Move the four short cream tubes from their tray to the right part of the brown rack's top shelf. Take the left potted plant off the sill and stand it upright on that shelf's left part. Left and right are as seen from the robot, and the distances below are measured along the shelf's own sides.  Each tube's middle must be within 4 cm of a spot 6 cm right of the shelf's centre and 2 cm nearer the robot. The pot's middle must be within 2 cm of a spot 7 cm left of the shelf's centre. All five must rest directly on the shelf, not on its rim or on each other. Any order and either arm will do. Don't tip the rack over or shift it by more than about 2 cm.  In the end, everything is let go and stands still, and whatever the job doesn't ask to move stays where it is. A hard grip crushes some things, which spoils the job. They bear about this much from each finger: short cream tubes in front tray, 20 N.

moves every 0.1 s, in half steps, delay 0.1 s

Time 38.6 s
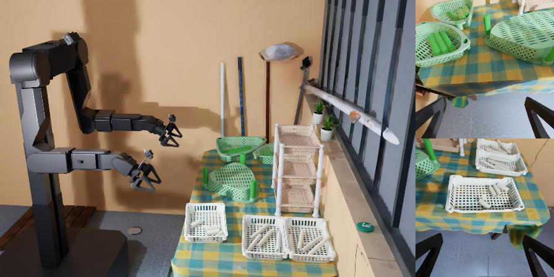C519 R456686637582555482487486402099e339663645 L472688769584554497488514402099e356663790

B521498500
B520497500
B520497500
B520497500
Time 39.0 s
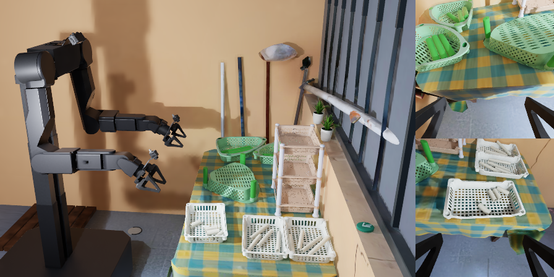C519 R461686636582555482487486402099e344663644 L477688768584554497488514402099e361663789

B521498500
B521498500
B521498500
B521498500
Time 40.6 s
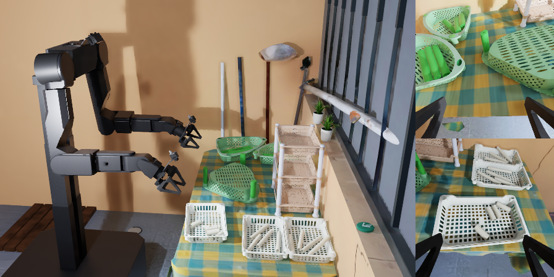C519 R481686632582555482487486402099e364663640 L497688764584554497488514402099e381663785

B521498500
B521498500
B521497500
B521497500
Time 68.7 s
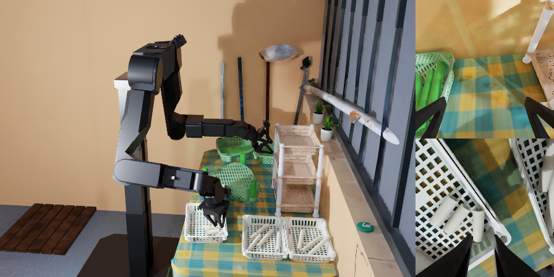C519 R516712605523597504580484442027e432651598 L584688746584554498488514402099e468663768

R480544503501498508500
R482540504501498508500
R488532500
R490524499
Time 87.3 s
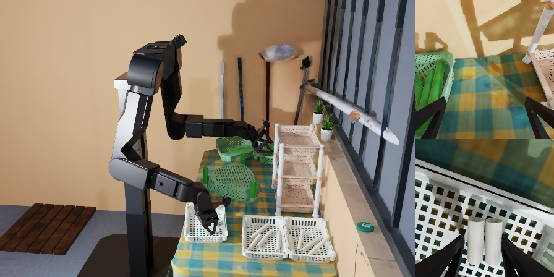C519 R507723615524597508532500405042e421660625 L584688746584554498488514402099e468663768

R504498499500500500495
R502498502500500500495
R500498500500500500495
R500498502500500500495
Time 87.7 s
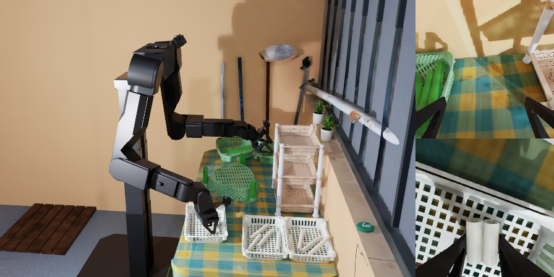C519 R507723616524597508533500405037e422660625 L584688746584554498488514402099e468663768

R500498502500500500495
R500498502500500500495
R500498500500500500507
R500486502
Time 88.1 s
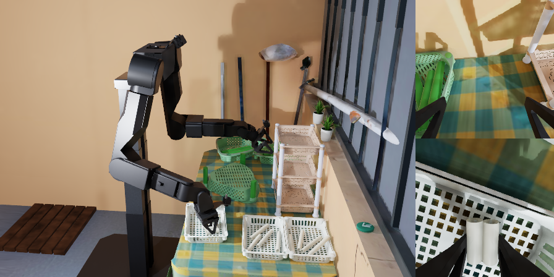C519 R507723616524597508533500405036e422660625 L584688746584554498488514402099e468663768

R500474502
R502454502
R502440502
R512418498499496494500
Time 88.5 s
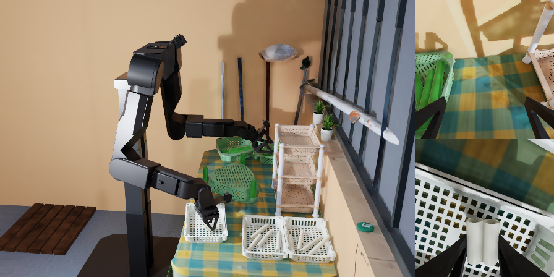C519 R508717616523597508534500406036e422660625 L584688746584554498488514402099e468663768

R519406504501490494500
R537392505499480494500
R553384503499474492500
R570376499497470488500e557474394
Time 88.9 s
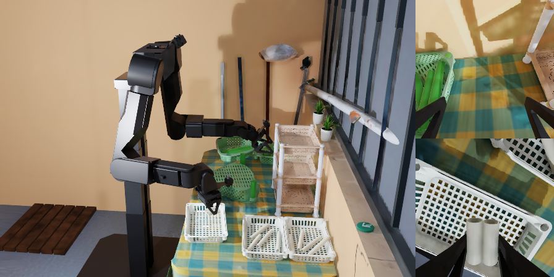C519 R512699620521597515545504411036e426658617 L584688746584554498488514402099e468663768

R564380510497468490500e557434328
R545388508493462495500
R543390509493462495500
R553388518497466494500e600390368
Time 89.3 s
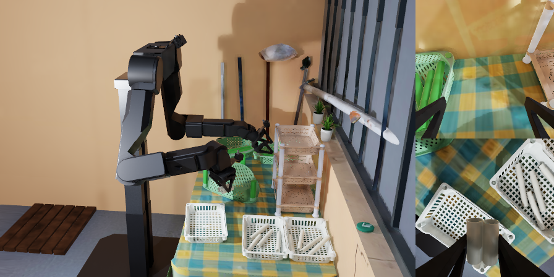C519 R524676622521595521563504422036e440645590 L584688746584554498488514402099e468663768

R549388520497464494500e605384388
R554390509495466495500
R559396517497468494500
R572410527499468494500e613406466
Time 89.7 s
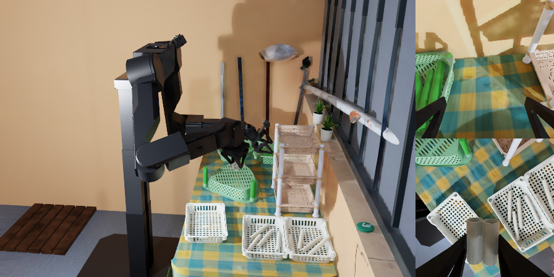C519 R534654628518594528580502440036e461624573 L584688746584554498488514402099e468663768

R579424522498468496500e614404479
R593440518498474498500
R602454525500476500500
R610470544506476501500e620452543
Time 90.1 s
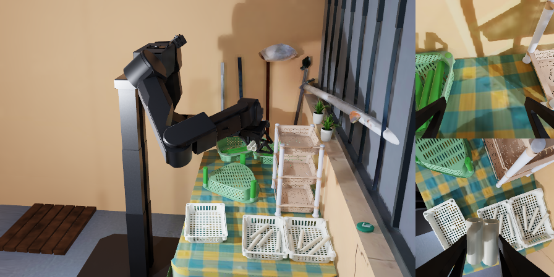C519 R551640632514594530591499460036e484609572 L584688746584554498488514402099e468663768

R614480544502478502500e620452555
R613482546500482502500
R608490559502484502500
R593502579501484504500
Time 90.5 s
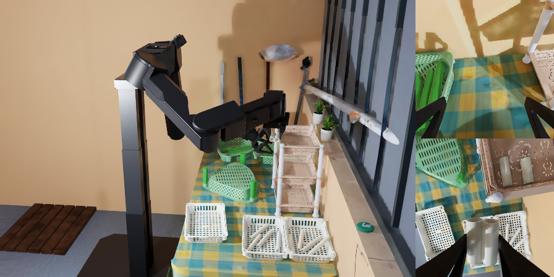C519 R572636642510594533597498477036e506601584 L584688746584554497488514402099e468663768

R584508588499486504500e596448593
R569514598496488502500e587446594
R560516591488490504500
R551522600494490503500
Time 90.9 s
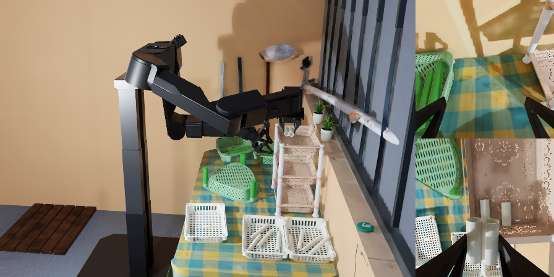C519 R587637660506595532599499486036e523594603 L584688746584554497488514402099e468663768

R547530603496490502500
R531538569499494504500e539474588
R520546534e523482557
R510550497492502501500
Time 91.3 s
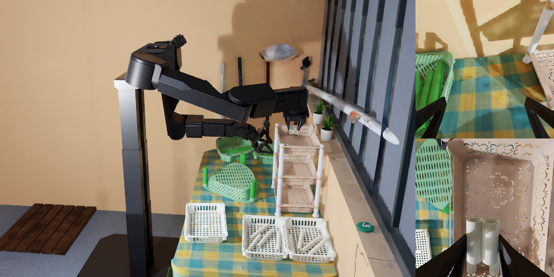C519 R593644677503595531600499493036e531591619 L584688746584554498489514402099e468663768

R502542498
R497526504
R491518511
R494510513
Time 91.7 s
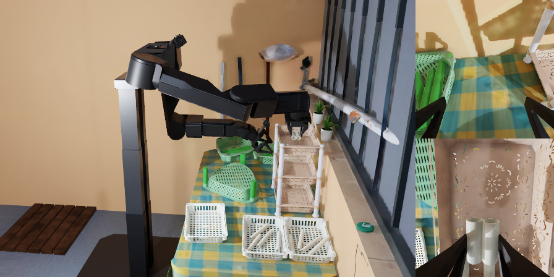C519 R595648674504595530600499491036e532591621 L584688747584554498489514402099e468663768

R494508513
R493508511
R493508511
R493506509
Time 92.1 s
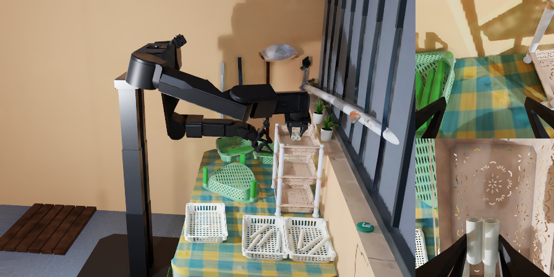C519 R595648675504595530600499491036e532591622 L584688747584554498489514402099e468663768

R497504506
hold
hold
hold
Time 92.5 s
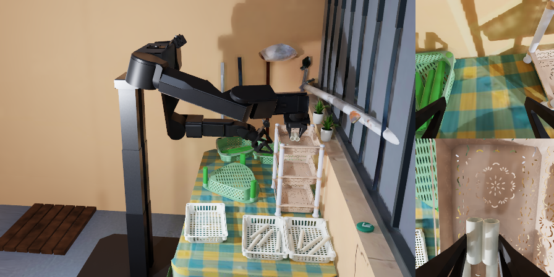C519 R594649676503595530600499492036e532592622 L584688747584554498489514402099e468663768

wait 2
R501504488498500500500
R502512480
R501518478496500500500
R501522478494502501500
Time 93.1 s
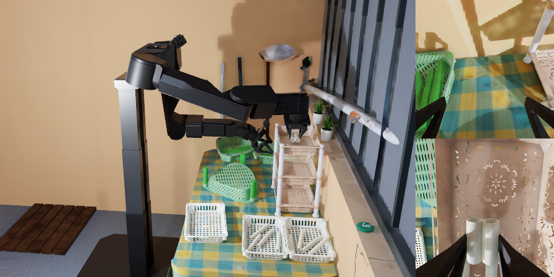C519 R594651674503596529600499493036e532592623 L584688747584554498489514402099e468663768

R500522484
R499518488496500502500
R497514490
R500512496
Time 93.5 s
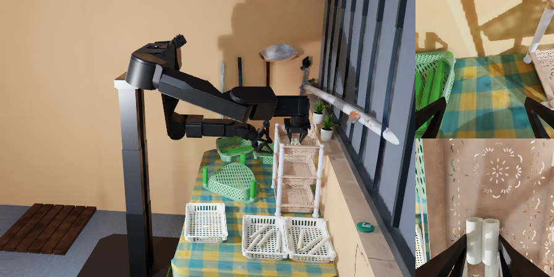C519 R594655672502596526600500493036e532592623 L584688747584554498489514402099e468663768

R500510500
R498510500
R498506500
hold
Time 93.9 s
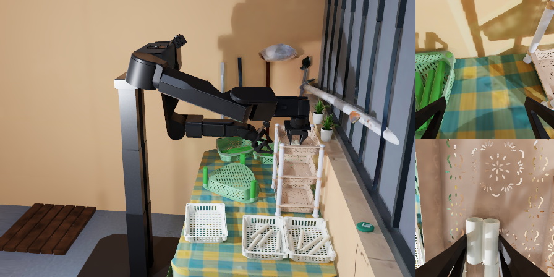C519 R594656671502596526600500492036e532593623 L584688747584554498489514402099e468663768

R498502500498500500517
R498502500498500500517
R498500502500500500511
hold
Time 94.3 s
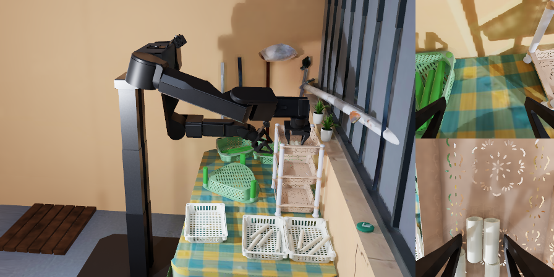C519 R594656671502596526600500492051e532593623 L584688747584554498489514402099e468663768

hold
hold
R498490502 L509480511
R500482502 L521462524498500498500
R500468502 L539434538495502495500
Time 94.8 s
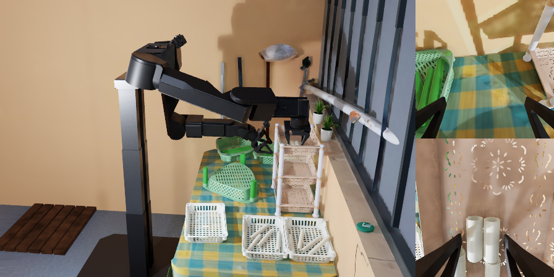C519 R594656672502597525600500493051e532593623 L583689746583556496487511401099e470662769

R503458496 L555410558497500490500
R506440499510506497500 L565390569497500488500
R509422493515514494500 L564388565495500491500
R503414455523524491500 L565386571497500488500
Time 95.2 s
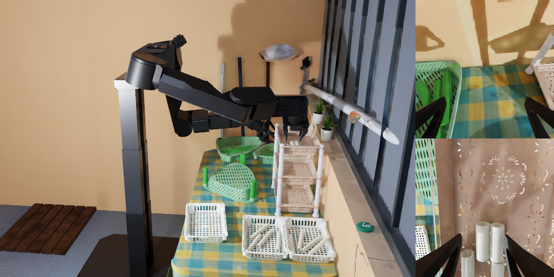C519 R593649674502596529599502489051e530593618 L594674756584554492486507401099e478659775

R491414431529528490500 L565386569495500489500
R473446397525528489500 L563394571495500493500
R460480386519528492500 L563396569495500493500
R452490389519530492500 L563418557495498495495
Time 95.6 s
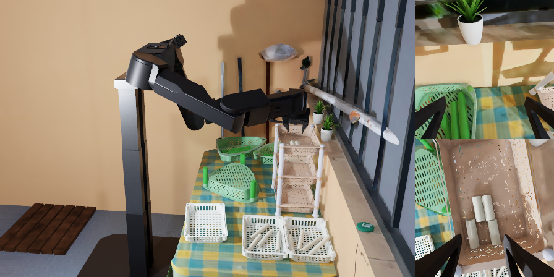C519 R588640654516589542593500464051e516597595 L607650768587548487484503401098e491651782

R455478393521532489500 L563434541496498497495
R460472402517532488500 L558458511496500499488
R463474412513532490500 L552474500496500499491
R476480455507516493500 L541492489498500500490
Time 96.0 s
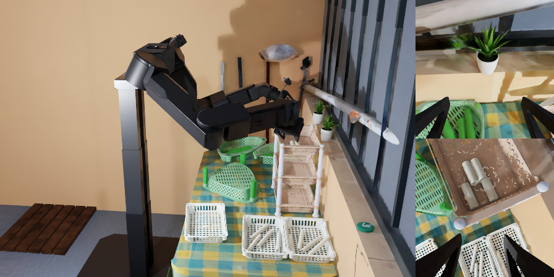C519 R582639637530584546584500445051e502601580 L617642770588545486484501401085e500646784

R490482485503504496500 L532500482498500502495
R504480500 L518500486
R504480499 L509500489
R504482498 L504500498
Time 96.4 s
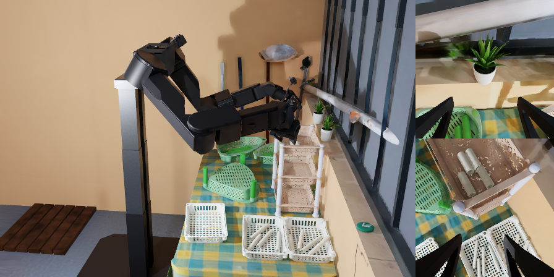C519 R580639635532583545582500443051e497602576 L621641768588545485484500401080e504644782

R504482498
R504488498
R502492498
R502492498 L504498498
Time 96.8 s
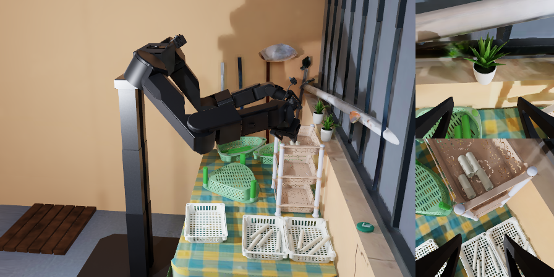C519 R580637635532583546582499443051e497602576 L621642768588546485484500401080e505644782

R502494498 L502496498
hold
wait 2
L520506497
L538512495
